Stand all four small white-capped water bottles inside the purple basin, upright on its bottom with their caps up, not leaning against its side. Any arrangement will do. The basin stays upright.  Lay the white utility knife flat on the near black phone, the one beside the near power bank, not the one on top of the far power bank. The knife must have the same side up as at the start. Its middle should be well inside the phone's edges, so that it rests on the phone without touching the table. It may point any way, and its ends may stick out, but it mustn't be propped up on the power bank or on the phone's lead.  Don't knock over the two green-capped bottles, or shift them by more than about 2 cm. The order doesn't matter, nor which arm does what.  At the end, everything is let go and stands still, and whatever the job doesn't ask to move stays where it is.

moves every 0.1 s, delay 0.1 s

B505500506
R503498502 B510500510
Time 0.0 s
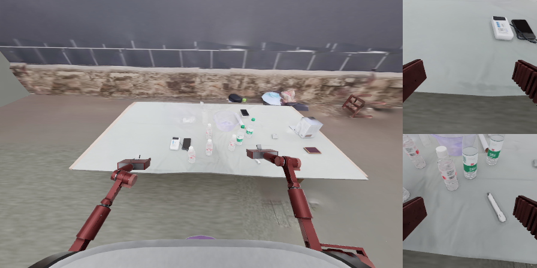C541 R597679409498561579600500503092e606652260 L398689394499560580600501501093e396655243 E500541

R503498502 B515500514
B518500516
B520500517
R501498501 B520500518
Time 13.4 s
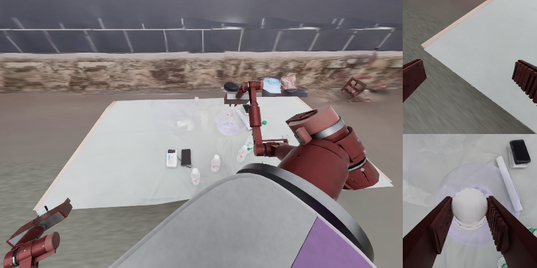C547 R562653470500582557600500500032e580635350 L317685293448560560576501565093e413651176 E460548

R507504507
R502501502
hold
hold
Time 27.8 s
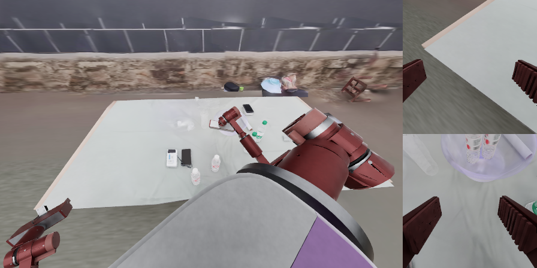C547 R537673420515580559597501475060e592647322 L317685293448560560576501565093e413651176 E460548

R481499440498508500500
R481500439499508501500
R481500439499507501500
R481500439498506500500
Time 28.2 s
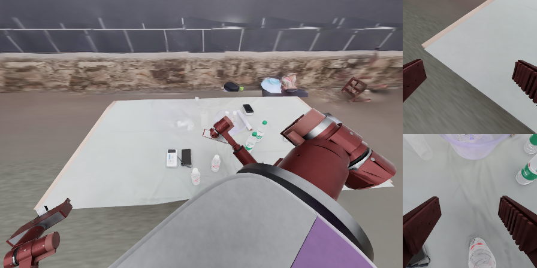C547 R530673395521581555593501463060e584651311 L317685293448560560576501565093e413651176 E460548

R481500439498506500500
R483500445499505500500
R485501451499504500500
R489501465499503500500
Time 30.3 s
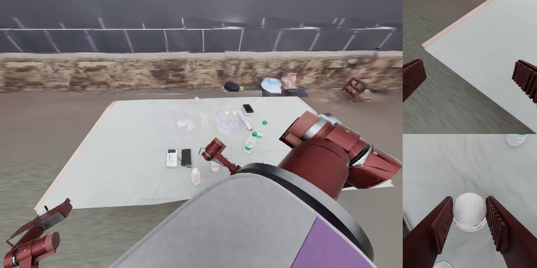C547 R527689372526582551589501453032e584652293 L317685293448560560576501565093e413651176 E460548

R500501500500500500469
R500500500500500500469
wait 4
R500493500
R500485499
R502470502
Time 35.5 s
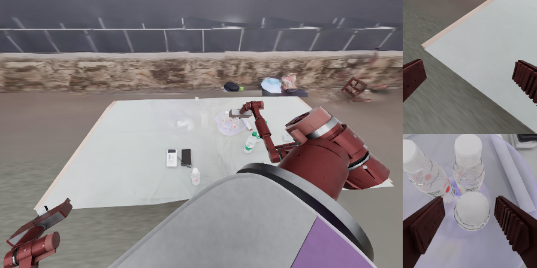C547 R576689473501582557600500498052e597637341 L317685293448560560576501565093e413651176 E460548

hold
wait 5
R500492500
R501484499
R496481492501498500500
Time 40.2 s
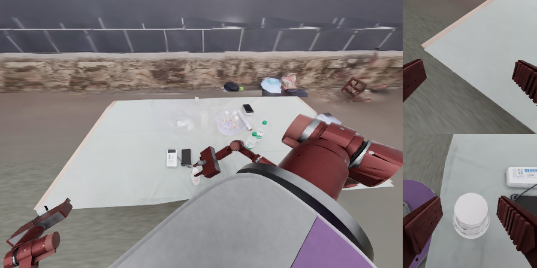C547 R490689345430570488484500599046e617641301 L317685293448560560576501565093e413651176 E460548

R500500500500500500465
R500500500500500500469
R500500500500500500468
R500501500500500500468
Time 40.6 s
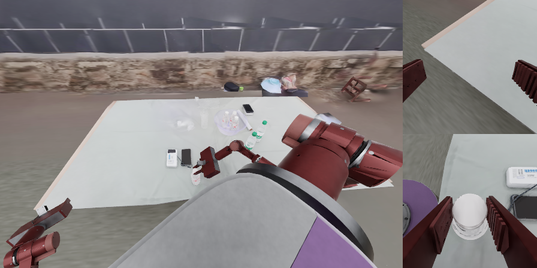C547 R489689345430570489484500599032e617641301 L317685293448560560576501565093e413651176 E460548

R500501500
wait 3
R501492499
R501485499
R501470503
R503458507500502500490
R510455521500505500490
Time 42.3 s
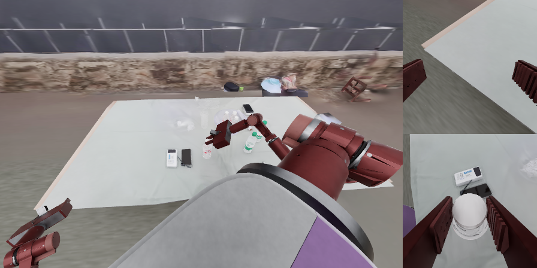C547 R510657383432571518527501596032e623636311 L317685293448560560576501565093e413651176 E460548

R531490556501524499490
R531491556500525500490
R530491556500525500490
R531493556500525500490
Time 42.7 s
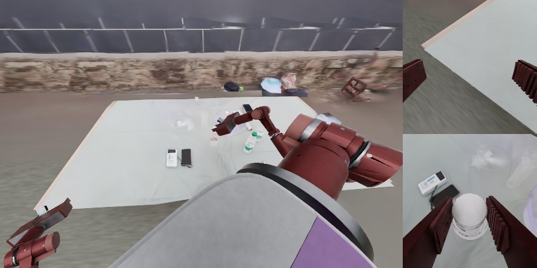C547 R523653407444572541559500580032e621636314 L317685293448560560576501565093e413651176 E460548

R530493556501525500490
R530495556501525500490
R530495556500524500490
R530495555500523500490
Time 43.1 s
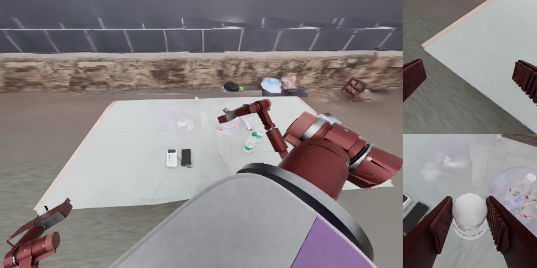C547 R536651431463572559585500553032e613639322 L317685293448560560576501565093e413651176 E460548

R530495556501522500490
R530496556501520500490
R530497556500518500490
R527497551500515501490
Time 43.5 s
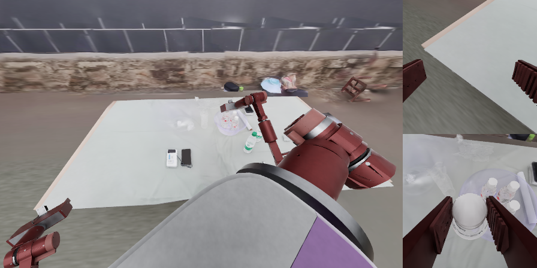C547 R549650454484572568597500524032e602639333 L317685293448560560576501565093e413651176 E460548

R525497546501512500490
R517498533501508500490
R511498521500505500490
R505499510
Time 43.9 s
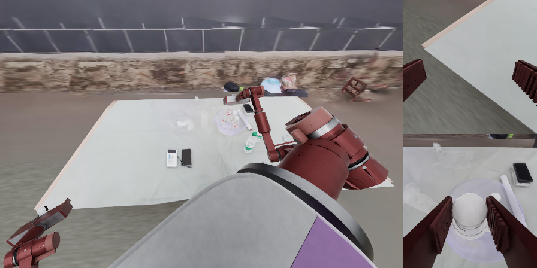C547 R558650470494572570600499509032e596637343 L317685293448560560576501565093e413651176 E460548

R501499503
hold
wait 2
R501508500
R501516500
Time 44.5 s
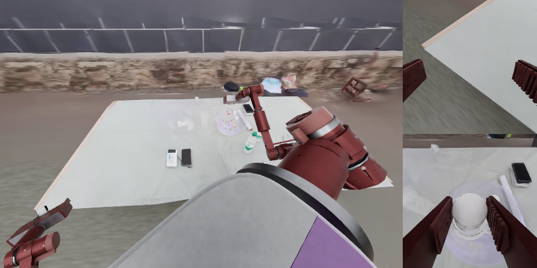C547 R558650472495571570600499508032e595636344 L317685293448560560576501565093e413651176 E460548

R500532499
R500544499
R500550499
R500551499
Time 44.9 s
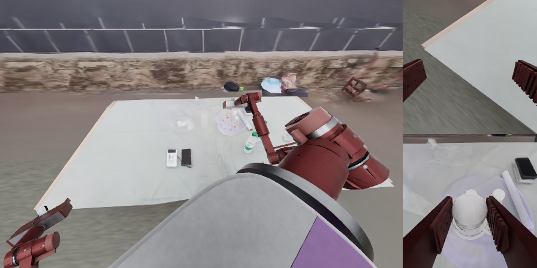C547 R559663472495571570600499507032e595639339 L317685293448560560576501565093e413651176 E460548

R500549499
R500548499
R500537499
R500527499
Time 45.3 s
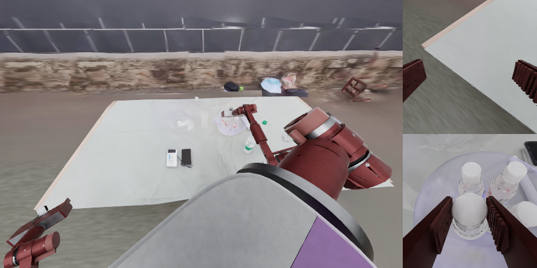C547 R558683472495572570600500507032e594641334 L317685293448560560576501565093e413651176 E460548

R500517500
R500511500
R500505500500500501521
R500502499500500501521
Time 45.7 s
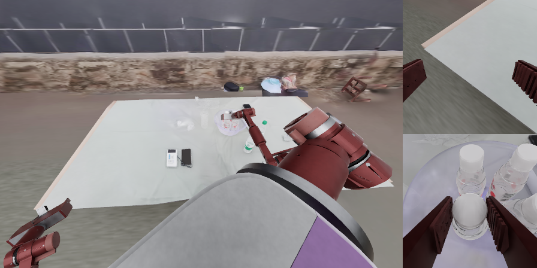C547 R558689472495571570600500507034e594642333 L317685293448560560576501565093e413651176 E460548

R501501500500500500516
hold
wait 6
R500493499
R500484499
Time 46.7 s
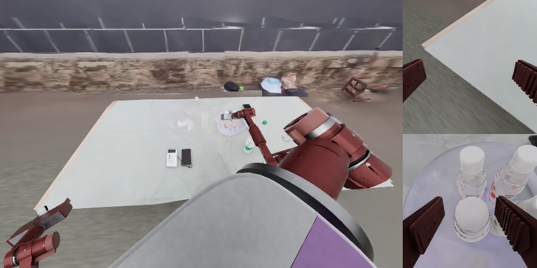C547 R558688472495571570600500507052e594642333 L317685293448560560576501565093e413651176 E460548

R503471496
R507462492
R517463477499498500500
R526468464497497499500
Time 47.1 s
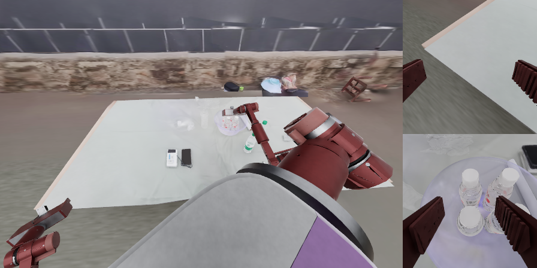C547 R560675469494571570600501508052e598641332 L317685293448560560576501565093e413651176 E460548

R534477455495496499500
R537483451495495499500
R539489448494495498500
R538492447494495498500
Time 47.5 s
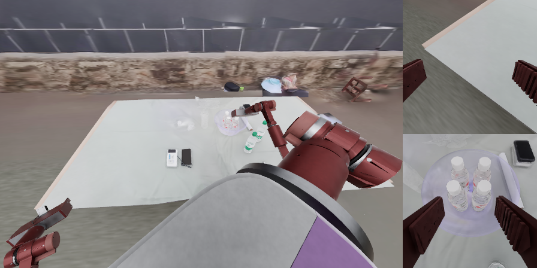C547 R574666451490575565599501514052e615637322 L317685293448560560576501565093e413651176 E460548

R538495446493494499500
R539498446493493499500
R539501446492493498500
R539502445492494497500
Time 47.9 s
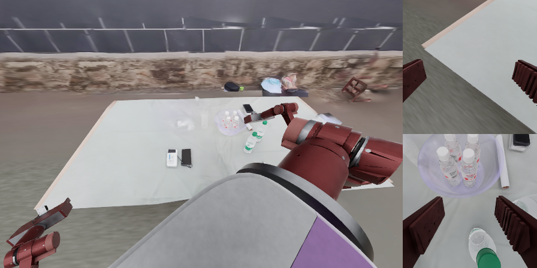C547 R590663429486581556597500524052e631629305 L317684293448560560576501565093e413651176 E460548

R539503446492494497495
R539505445492493498495
R538509446493494498500
R538514446493495498500
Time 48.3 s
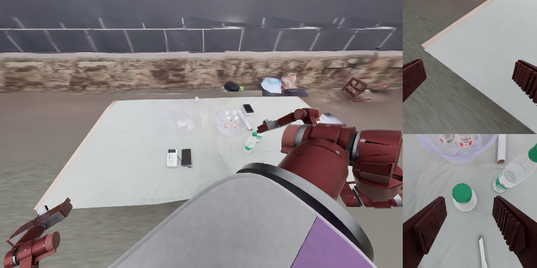C547 R606664407484587546594500534048e640621287 L317684293448560560576501565093e413651176 E460548

R537520448493495498500
R537524449494495497500
R534531452495496498500
R531538455495497498500
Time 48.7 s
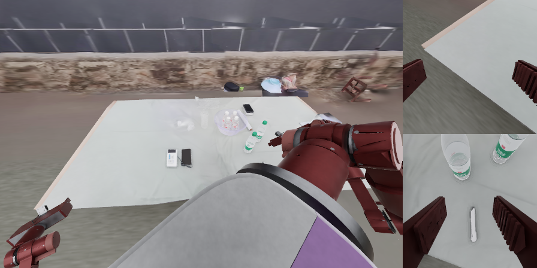C547 R621673386484592537591499542048e641614268 L317684293448560560576501565093e413651176 E460548

R527545461496498499500
R524550466497498499500
R518551474
R513549481499499500500
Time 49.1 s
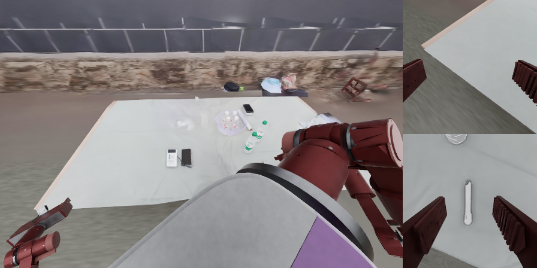C547 R632692371484594532589500546048e637612257 L317684293448560560576501565093e413651176 E460548

R507536488
R503523493
R501510498
R501503499
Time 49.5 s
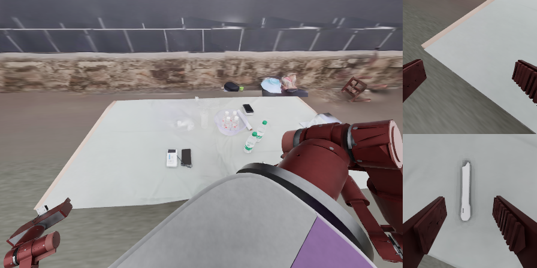C547 R635705366484594531589500546048e633615255 L317684293448560560576501565093e413651176 E460548

hold
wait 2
R496507501499500499500
R493514503498500499500
R492525504494501497500
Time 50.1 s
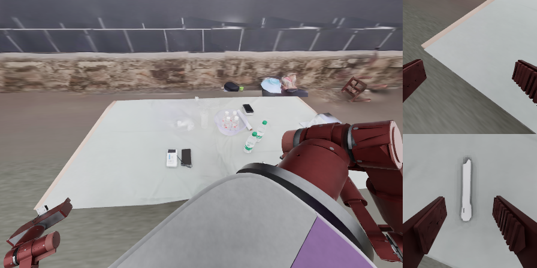C547 R634707366484594530589500546048e633616256 L317684293448560560576501565093e413651176 E460548

R492534505490501495500
R494532506490500495500
R496527506493500496500
R498522505496500498500
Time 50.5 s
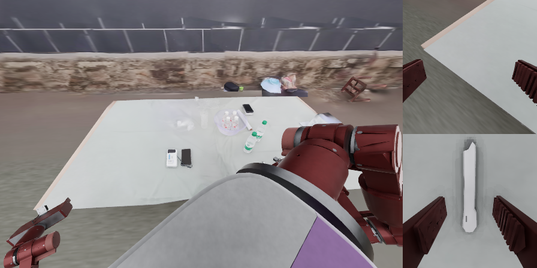C547 R632720368491598518589500545048e633622265 L317684293448560560576501565093e413651176 E460548

R498518504
R499515503
R498513502
R499509501
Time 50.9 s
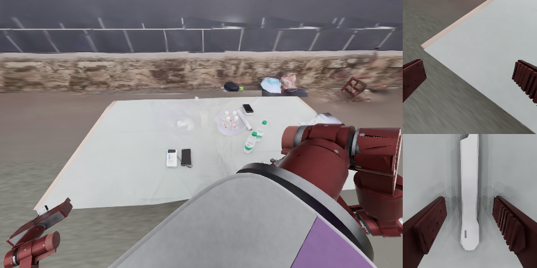C547 R631727369492598516589501545048e631625270 L317684293448560560576501565093e413651176 E460548

R499507501
R500504500500500499460
R500501500500500499460
R501500500500500500474
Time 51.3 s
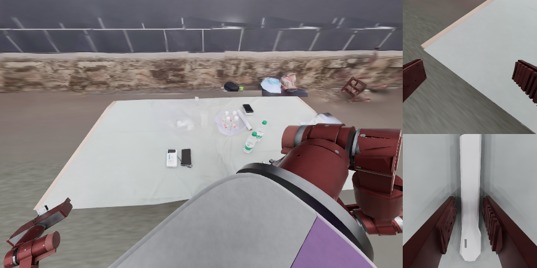C547 R630730369492598516589500545023e630626271 L317684293448560560576501565093e413651176 E460548

R500500499499501500481
R500500499499501500481
R500500500500500500481
hold
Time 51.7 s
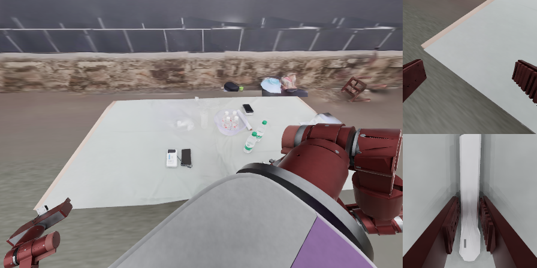C547 R630730369492599515590500544020e631626271 L317684293448560560576501565093e413651176 E460548

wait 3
R501492499
R501483500
R492475502
R485470503
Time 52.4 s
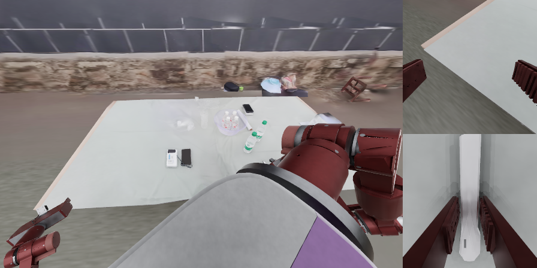C547 R629726370492599515590500545020e631625271 L317684293448560560576501565093e413651176 E460548

R466472507500501500490
R450477511
R440483513500501500490
R438488514500502500490
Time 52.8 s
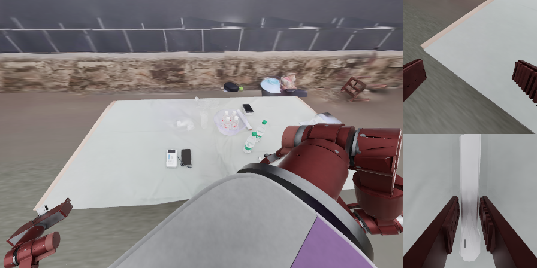C547 R614715372493599515591500542020e630627272 L317684293448560560576501565093e413651176 E460548

R436491515501503500490
R436493515501503500490
R435495515500502500490
R435496515500503500490
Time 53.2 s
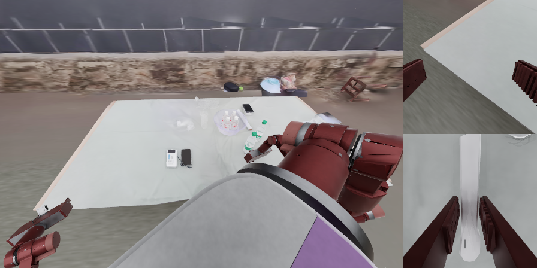C547 R588711378494599516592500538020e621636280 L317684293448560560576501565093e413651176 E460548

R434497515500503500490
R434498515500503500490
R434498516501503500490
R434499515501504501490
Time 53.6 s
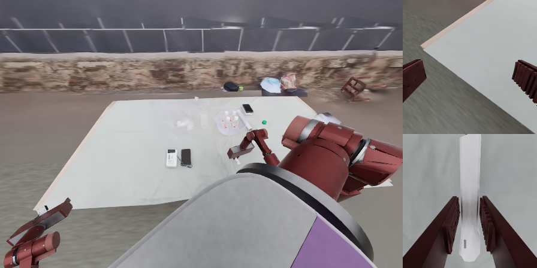C547 R560710384495599516594499534020e605646291 L317684293448560560576501565093e413651176 E460548

R434499514500504501490
R434499515500503500490
R434499515500503500490
R434499515500503500490
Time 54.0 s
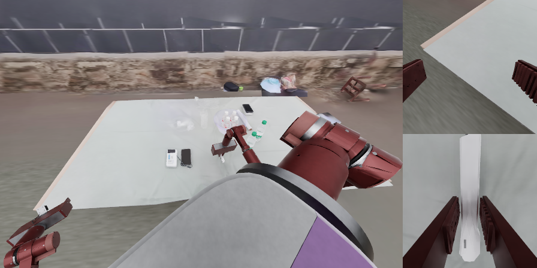C547 R533710390496599516596500528020e585651301 L317684293448560560576501565093e413651176 E460548

R434499514500503500490
R434498514501503500490
R434498514501503501490
R433499514
